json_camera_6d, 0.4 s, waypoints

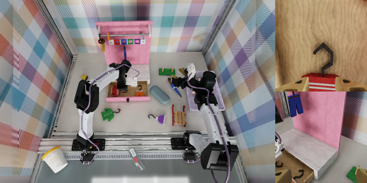R 216 -101 808, -64 -56 53, 76 -56 32, 61. L -96 -33 1029, 8 38 92, 4 92 -38, 25. Camera 954, -1 -50 -87
{"right": {"position": [0.216, -0.101, 0.808], "rotation": [-0.122, -0.608, -0.785, 0.762, -0.564, 0.319], "gripper": 0.061}, "left": {"position": [-0.096, -0.033, 1.029], "rotation": [0.996, -0.066, -0.055, 0.040, 0.924, -0.379], "gripper": 0.025}}

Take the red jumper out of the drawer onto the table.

{"right": {"position": [0.216, -0.101, 0.808], "rotation": [-0.122, -0.609, -0.784, 0.762, -0.564, 0.319], "gripper": 0.060}, "left": {"position": [-0.099, -0.026, 1.029], "rotation": [0.997, -0.060, -0.039, 0.039, 0.915, -0.401], "gripper": 0.024}}
